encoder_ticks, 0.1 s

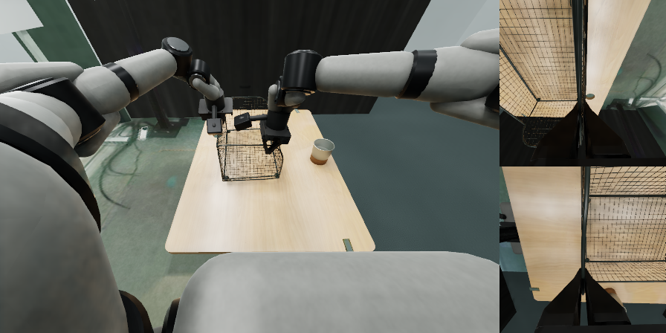R joints -80 31 -71 -107 19 60 -62, 464 2 171, -1 13 -99, 100 6 0, 4. L joints -67 35 -47 -72 -45 -62 -66, 594 162 172, 24 1 -97, -6 100 0, 4. Torso joints 382. Base. Camera 64 59 513, 70 0 -72, 0 -100 0
1142,2399,1246,830,2267,2728,1341,4,1287,2443,1509,1233,1530,1347,1298,4,382,0,0,2048

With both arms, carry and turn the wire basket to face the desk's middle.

1120,2490,1213,773,2227,2576,1287,0,1219,2595,1340,1012,1697,1600,1245,0,382,0,0,2047
